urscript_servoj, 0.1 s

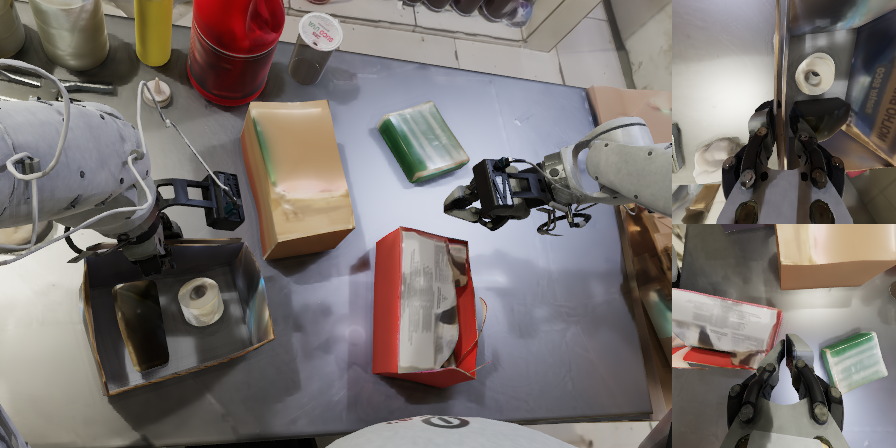R joints -140 57 99 -85 -35 -39 -37, 423 -209 139, -3 69 -73, 100 8 3, 0. L joints 139 65 -106 -103 3 -29 -8, 360 199 96, -7 -29 -95, -98 -14 12, 12. Camera 139 210 857, 32 -30 -90, -7 -95 29
servoj([-2.4410, 1.0018, 1.7252, -1.4821, -0.6027, -0.6873, -0.6537]) # right
rq_move(255) # right
servoj([2.4274, 1.1266, -1.8489, -1.7935, 0.0559, -0.4997, -0.1354]) # left
rq_move(231) # left

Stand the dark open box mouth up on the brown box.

servoj([2.2812, 1.0903, -1.8161, -1.8692, -0.0575, -0.5263, -0.1986]) # left
rq_move(255) # left
